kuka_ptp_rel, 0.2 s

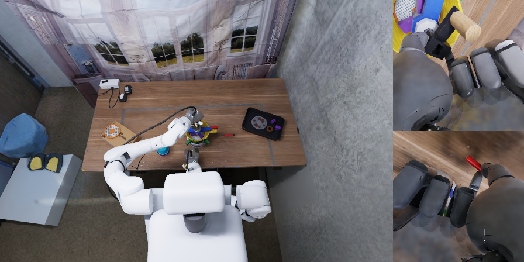R joints -61 -18 -64 -117 -108 -57 55, 344 38 35, 4 -4 -100, -98 19 -5, 3, tips -42 -160 225, -44 -170 227, -17 -148 130, 6 -146 128, 25 -145 122. L joints 7 39 70 -128 57 32 -59, 489 -26 205, 12 26 -96, 95 -31 3, 32, tips -79 145 219, -81 188 220, -37 148 124, -17 150 123, 3 155 118. Camera -130 -5 1335, 46 -2 -89, -5 -100 -1

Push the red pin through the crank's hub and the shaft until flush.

R: GRIP(0.0)
L: PTP_REL {A1 0.40, A2 0.10, A3 0.19, A4 0.38, A5 0.05, A6 -0.18, A7 0.71}
L: GRIP(0.0)
